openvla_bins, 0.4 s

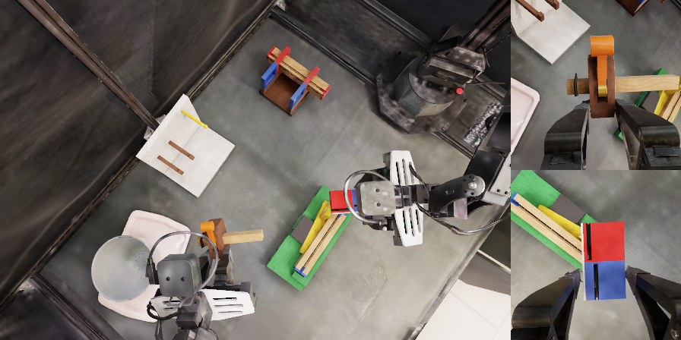R 199 57 611, -44 16 89, -7 -99 15, 44. L -63 144 563, 14 -55 82, 96 -13 -25, 24. Camera 766, 0 -18 -98

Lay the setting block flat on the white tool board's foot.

96 112 126 128 130 146 0 128 128 128 128 128 128 0
